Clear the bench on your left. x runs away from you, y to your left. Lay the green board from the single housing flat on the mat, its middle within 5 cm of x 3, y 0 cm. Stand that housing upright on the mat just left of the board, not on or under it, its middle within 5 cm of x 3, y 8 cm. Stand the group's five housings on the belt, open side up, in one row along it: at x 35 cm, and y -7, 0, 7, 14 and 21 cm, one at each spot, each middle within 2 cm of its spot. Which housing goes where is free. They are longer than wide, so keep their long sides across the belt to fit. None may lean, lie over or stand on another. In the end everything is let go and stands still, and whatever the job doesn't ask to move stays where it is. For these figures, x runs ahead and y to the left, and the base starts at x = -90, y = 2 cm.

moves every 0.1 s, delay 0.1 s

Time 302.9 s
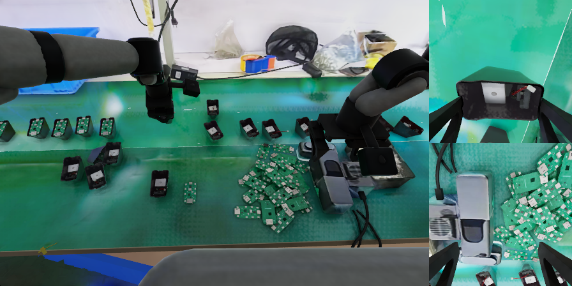C546 R562591322504600500400504503078e619529261 L464602385495595531512531406071e438523293

L544515552500508499490
L541526547500508500490
L531535528499506500490
L523537513498504499490
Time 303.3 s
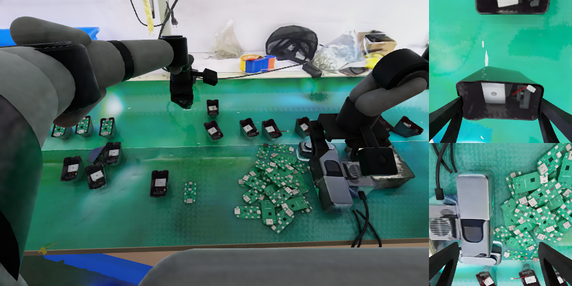C546 R562591322504600500400504503078e619529261 L478611405498595531504531405071e456534305

L515527505499503499490
L505519501
L505508501
L504500504
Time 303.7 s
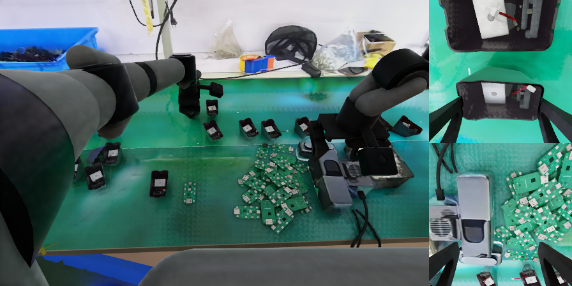C546 R562591322504600500400504503078e619529261 L478619404498596529504529404071e461539307

L504498504502502500516
L504498503502502500516
L503497503502501500513
L502498502
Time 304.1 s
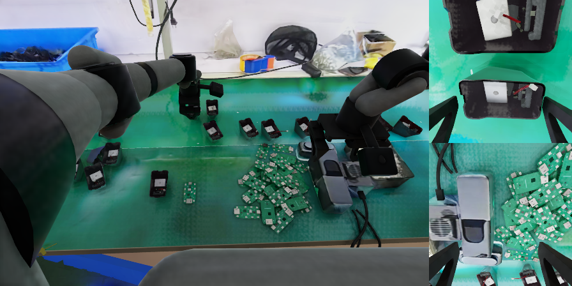C546 R562591322504600500400504503078e619529261 L479618405499595530503530405085e462539307

L501499501
hold
hold
hold
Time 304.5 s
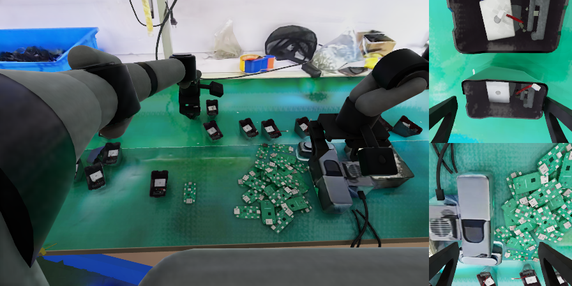C546 R562591322504600500400504503078e619529261 L479618405499595531503531405085e461539307

hold
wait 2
L500490497
L500481494
L492470484500499501500
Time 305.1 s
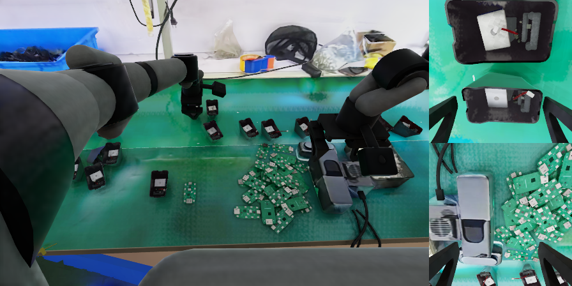C546 R562591322504600500400504503078e619529261 L483616404501595531500531405085e458537306

L479464476500496501500
L464476464500493501500
L453488457501491501500
L448497451500490501500
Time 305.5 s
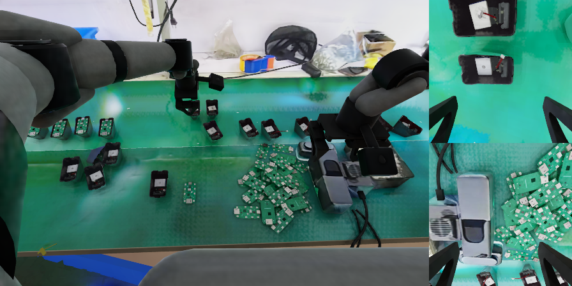C546 R562591322504600500400504503078e619529261 L475605391499595532505532406085e444528298

L448500450499489501500
L451497451499490501500
L453494452500491501500
L453495451500490501500
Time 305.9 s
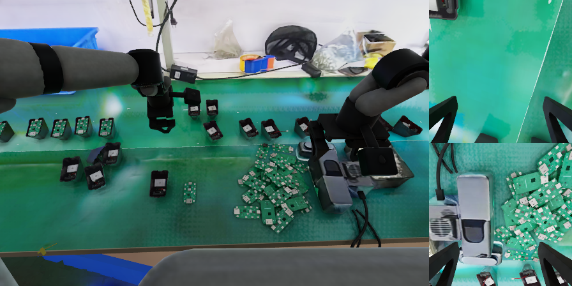C546 R562591322504600500400504503078e619529261 L458606370495595531516531406085e429521284

L453497450500490501500
L454496450500490501500
L454496449500490500500
L454496450500490500500
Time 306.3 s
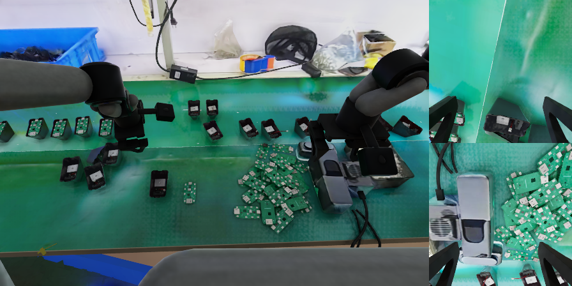C546 R562591322504600500400504503078e619529261 L441606350491595530527531409085e420514267

L454497449500490500500
L460499455500492500500
L465501460500493500500
L476507478500495500500
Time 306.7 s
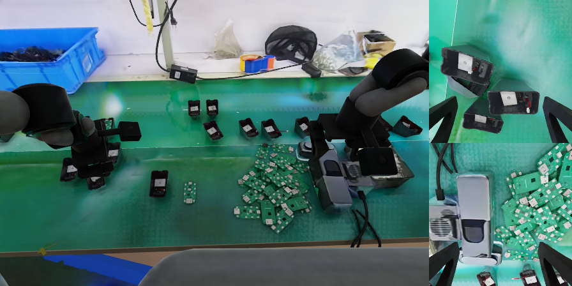C546 R562591322504600500400504503078e619529261 L425607331488595528537530412085e416510252

L485512492
L495510498
L497505499
hold
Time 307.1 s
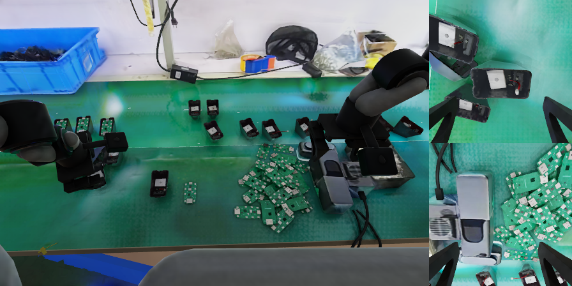C546 R562591322504600500400504503078e619529261 L421609329487595528540531413085e415510248

hold
hold
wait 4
L498505502
L497511504501500500500
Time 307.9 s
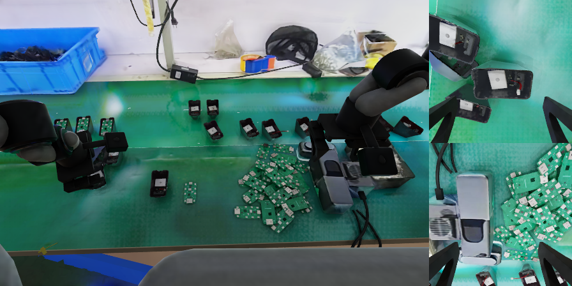C546 R562591322504600500400504503078e619529261 L421611330487595528539531413085e415511249

L497516503
L499517503
L499514505
L500513504
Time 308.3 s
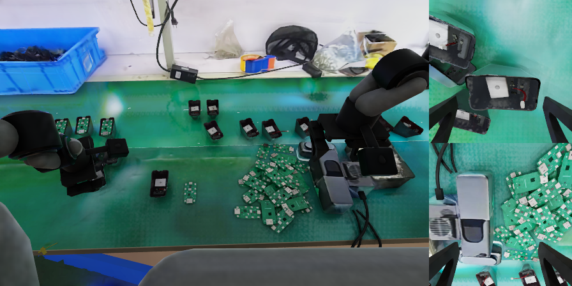C546 R562591322504600500400504503078e619529261 L419616331486595529538532413085e415513252

L500508502500499500470
L501503501500499500470
L501499501500499500482
L501499500500499499484
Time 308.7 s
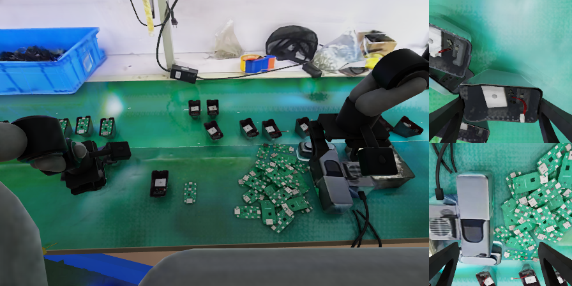C546 R562591322504600500400504503078e619529261 L420619332486595529538532413071e415514254

L501492498500499499484
L501485496500499500484
L502473496
L500464495
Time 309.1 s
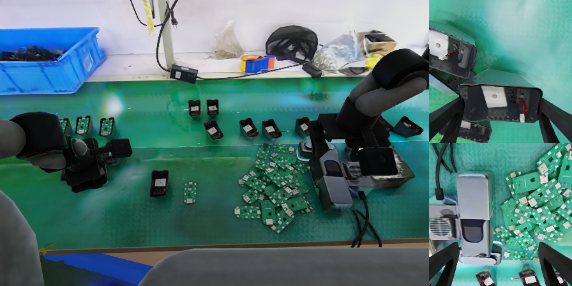C546 R562591322504600500400504503078e619529261 L422614332487595529538532413071e415512252

L498465496
L497469497
L498483497
L498492498
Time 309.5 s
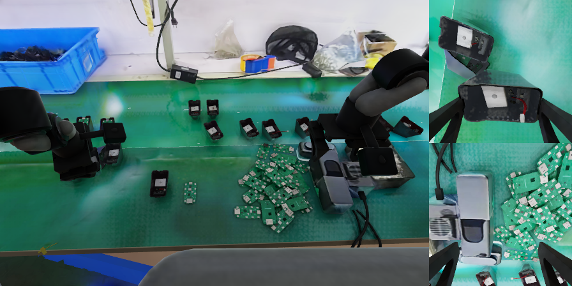C546 R562591322504600500400504503078e619529261 L421602332487594530539533414071e416508246

L499498497
L499500496
L499500496
L499500497
L499499498
hold
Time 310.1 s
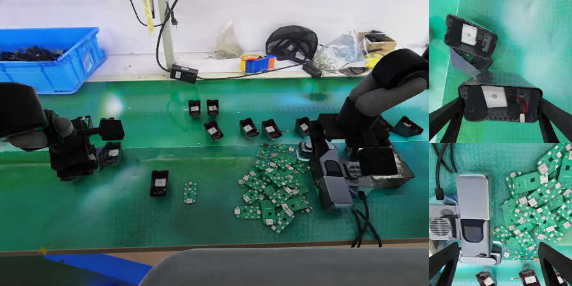C546 R562591322504600500400504503078e619529261 L421602331487595530539533414071e416508245

hold
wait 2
L506500509500501500490
L511500518500503500490
L522500536500506499490
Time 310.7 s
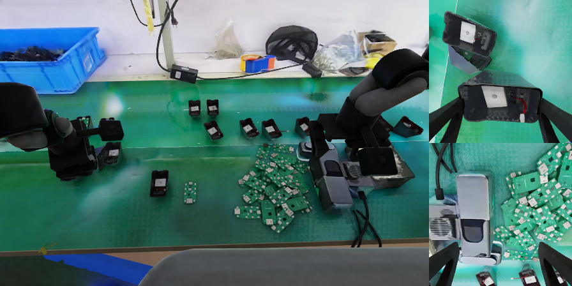C546 R562591322504600500400504503078e619529261 L422602333486595529538532413071e416509249

L529499549500508499490
L536500557500509499490
L539502558499509499490
L539502560499510500490
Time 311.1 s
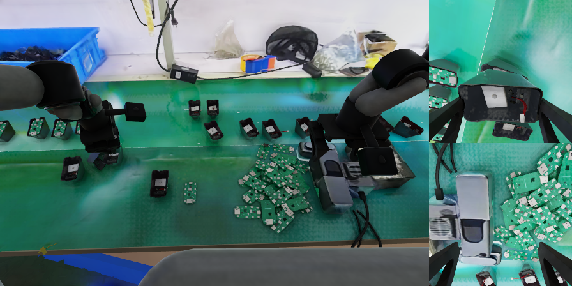C546 R562591322504600500400504503078e619529261 L433602354490595530529532410071e419513265

L540502560500510500490
L541502559500510499490
L543502559499511498490
L543503559499511499490
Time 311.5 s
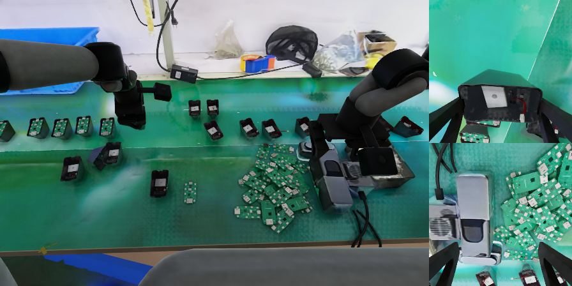C546 R562591322504600500400504503078e619529261 L447601381493595531516532407071e430522286

L543505559500510499490
L542518553500510498490
L540529548499511498490
L530537529498508499490
